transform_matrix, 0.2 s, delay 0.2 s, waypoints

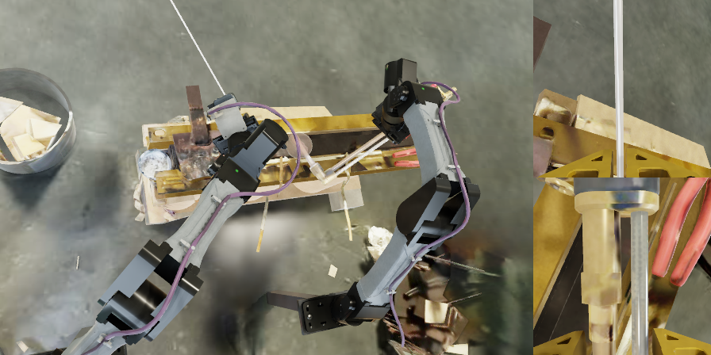R 419 -489 98, -5 -53 -85, -86 -41 31, 28. L 456 -79 121, 76 -21 -61, 21 -81 54, 2. Camera 170 189 973, 17 -34 -93, -15 -94 32
right matrix: 0.509 -0.859 -0.051 0.419 -0.745 -0.410 -0.527 -0.489 0.432 0.306 -0.848 0.098; gripper: 0.028
left matrix: 0.612 0.214 0.762 0.456 0.542 -0.814 -0.207 -0.079 0.576 0.540 -0.614 0.121; gripper: 0.002

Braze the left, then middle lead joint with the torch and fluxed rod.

right matrix: 0.353 -0.935 -0.045 0.422 -0.831 -0.291 -0.475 -0.501 0.431 0.205 -0.879 0.104; gripper: 0.000
left matrix: 0.756 0.055 0.652 0.448 0.315 -0.904 -0.289 -0.062 0.573 0.424 -0.701 0.120; gripper: 0.000
